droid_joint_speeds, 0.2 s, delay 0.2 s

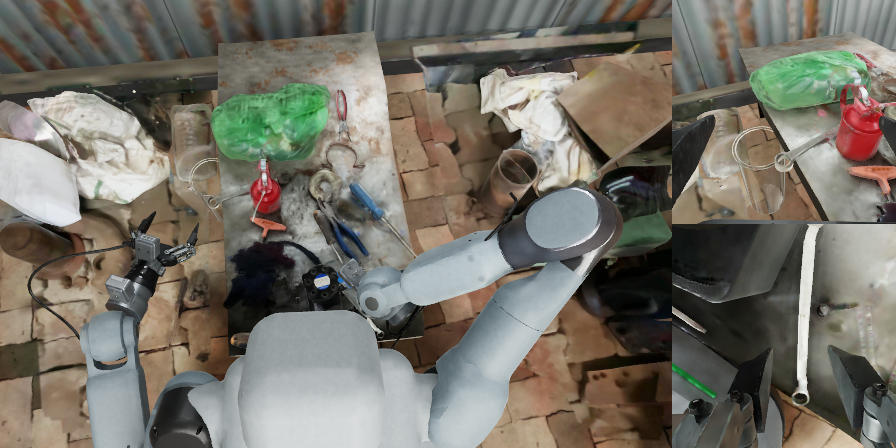R joints 66 60 -109 143 152 -19 41, 221 -98 84, 7 6 -100, 67 -74 0, 38. L joints 99 -62 -72 -135 -37 35 27, 417 319 229, 92 -28 -27, -30 -95 -2, 101. Camera 8 -21 1276, 34 -2 -94, -3 -100 0

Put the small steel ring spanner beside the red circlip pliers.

[-0.11, -0.01, -0.10, -0.02, -0.15, 0.08, 0.00, 0.62, 0.00, 0.00, 0.00, 0.00, 0.00, 0.00, 0.00, 0.00]
